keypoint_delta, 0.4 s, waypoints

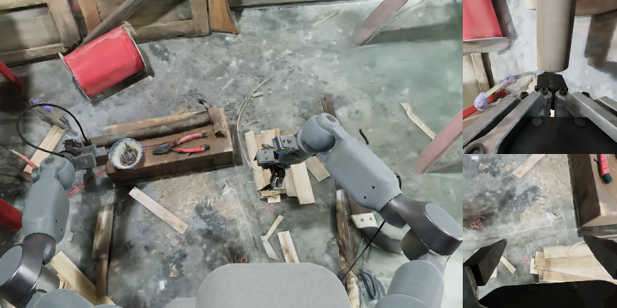R 90 1244 431, -50 86 -9, -18 0 98, 101. L -502 1326 569, -12 76 64, 18 65 -74, 0. Camera 1441, 1 93 37, 100 -1 0

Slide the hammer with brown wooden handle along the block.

R499500499500500498500500507 L513502502502500500502500500
